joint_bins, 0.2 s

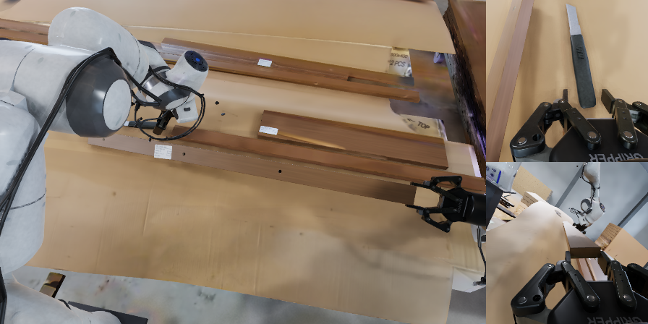R joints 92 -59 -127 -123 30 108 5, 452 -351 135, 9 100 -3, 80 -5 59, 48. L joints -8 41 7 -102 39 137 58, 647 403 18, 2 51 -86, 100 -5 0, 58. Camera 6 -20 812, 56 12 -82, 20 -98 -1

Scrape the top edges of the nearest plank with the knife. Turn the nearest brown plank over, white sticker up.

135 137 120 127 137 126 194 25 128 128 128 128 128 128 128 168
